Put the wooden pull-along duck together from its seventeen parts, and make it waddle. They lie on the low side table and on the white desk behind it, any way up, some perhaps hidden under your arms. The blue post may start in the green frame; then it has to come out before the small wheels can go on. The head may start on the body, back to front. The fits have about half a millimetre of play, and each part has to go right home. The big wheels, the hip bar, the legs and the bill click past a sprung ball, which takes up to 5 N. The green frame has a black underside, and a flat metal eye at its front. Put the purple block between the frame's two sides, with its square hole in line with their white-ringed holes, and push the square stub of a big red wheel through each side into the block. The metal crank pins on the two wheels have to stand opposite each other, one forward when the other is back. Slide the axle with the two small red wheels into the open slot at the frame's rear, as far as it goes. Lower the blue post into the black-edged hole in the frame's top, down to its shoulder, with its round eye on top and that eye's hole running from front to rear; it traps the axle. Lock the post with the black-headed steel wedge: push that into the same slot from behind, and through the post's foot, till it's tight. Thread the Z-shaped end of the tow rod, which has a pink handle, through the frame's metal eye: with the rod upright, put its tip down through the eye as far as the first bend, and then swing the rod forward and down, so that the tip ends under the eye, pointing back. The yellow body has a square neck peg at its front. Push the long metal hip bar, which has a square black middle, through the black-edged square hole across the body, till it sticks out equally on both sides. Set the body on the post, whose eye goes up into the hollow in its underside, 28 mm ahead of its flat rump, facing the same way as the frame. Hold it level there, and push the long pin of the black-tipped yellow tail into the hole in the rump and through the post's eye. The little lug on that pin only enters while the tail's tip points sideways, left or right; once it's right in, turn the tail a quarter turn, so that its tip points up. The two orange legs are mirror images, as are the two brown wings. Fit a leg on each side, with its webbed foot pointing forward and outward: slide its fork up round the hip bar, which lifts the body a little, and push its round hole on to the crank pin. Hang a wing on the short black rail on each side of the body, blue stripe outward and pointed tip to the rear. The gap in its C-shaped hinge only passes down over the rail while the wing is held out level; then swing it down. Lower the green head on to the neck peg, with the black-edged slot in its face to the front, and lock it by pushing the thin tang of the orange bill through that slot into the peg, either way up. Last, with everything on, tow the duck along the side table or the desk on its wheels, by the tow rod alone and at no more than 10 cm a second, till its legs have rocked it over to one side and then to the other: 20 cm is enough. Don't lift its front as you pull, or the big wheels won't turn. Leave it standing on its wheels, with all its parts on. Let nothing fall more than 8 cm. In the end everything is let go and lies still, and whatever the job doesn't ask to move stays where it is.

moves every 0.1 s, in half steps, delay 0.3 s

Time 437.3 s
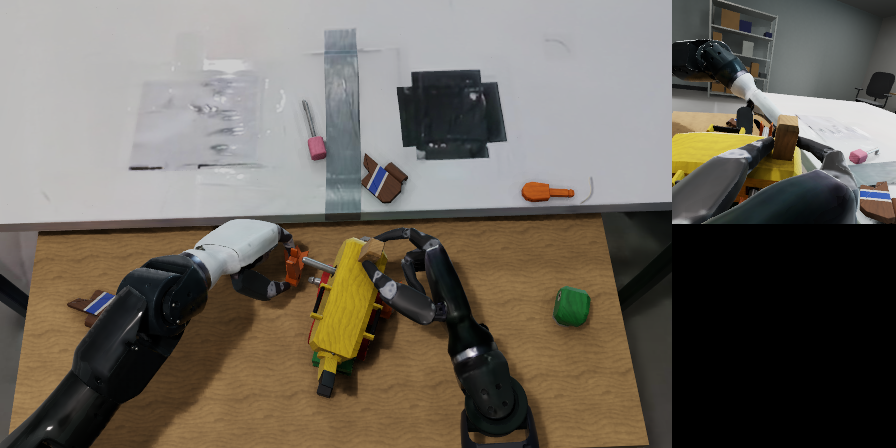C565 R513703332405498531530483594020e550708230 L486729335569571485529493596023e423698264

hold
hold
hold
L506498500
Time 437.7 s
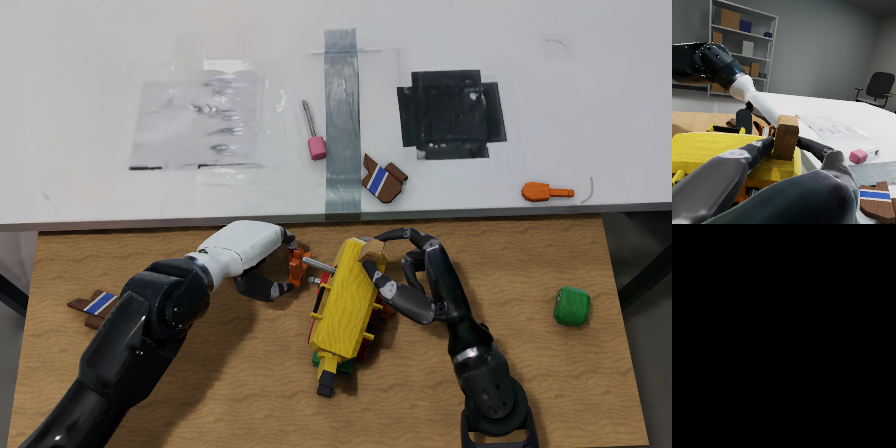C565 R513703332405498531530483594020e550708230 L487729334570570485529492595023e425700262

L514496499
L518496497
L518498495e529512492
L512498497e531514488
L518496495
L519500492
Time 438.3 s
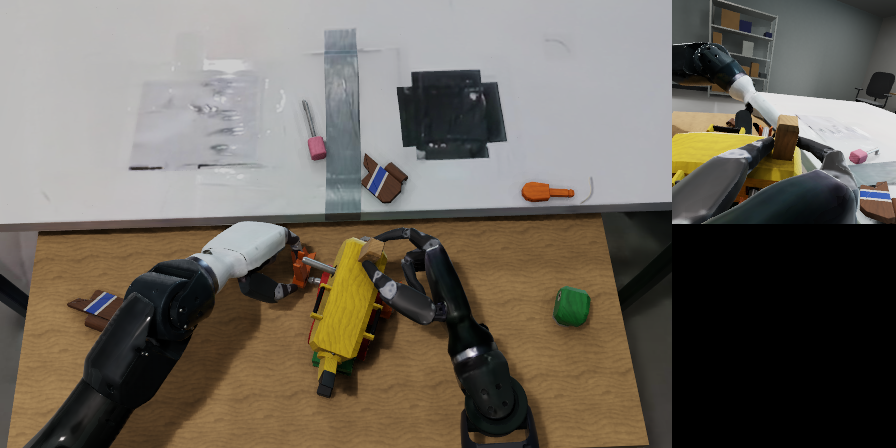C565 R513703332405498531530483594020e550708230 L489729334569571485529493596023e427701262

L519502490
L517500491
L515502491e523510490
L512502493e521510490
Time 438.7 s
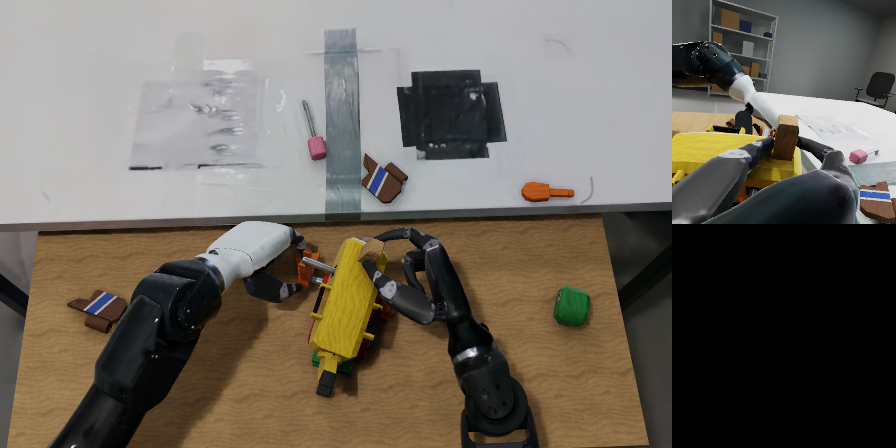C565 R513703332405498531530483594020e550708230 L490729334569571486528492596023e431702260

L510502493
L508502493
L508502493
L506502496
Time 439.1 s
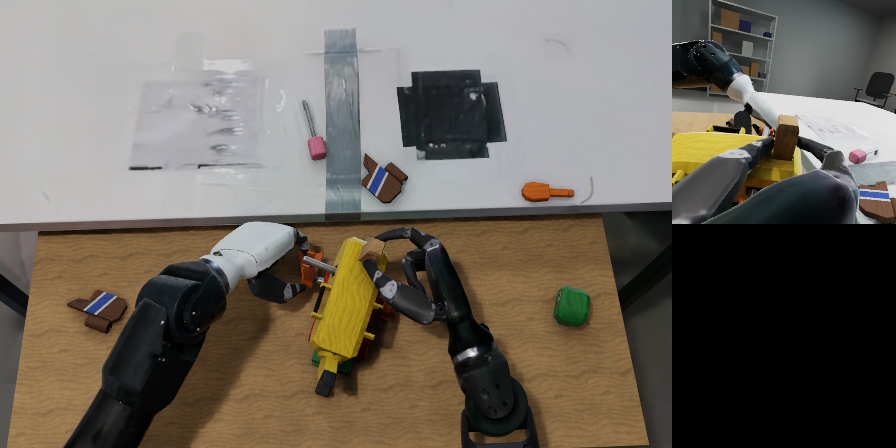C565 R513703332405498531531483594020e550708230 L492729334569571486527492596023e433703260

L504502496
hold
hold
hold
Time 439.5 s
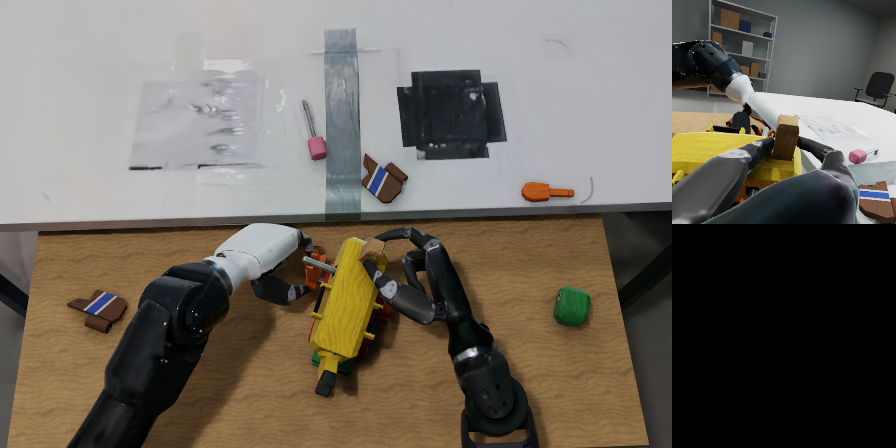C565 R513703332405498531531483594020e550708230 L493729333570570486528492596023e434704259

hold
L504500500500498502490
L510500497
L512500497
L514500495e527510490
L514500495e531510488
L517500493
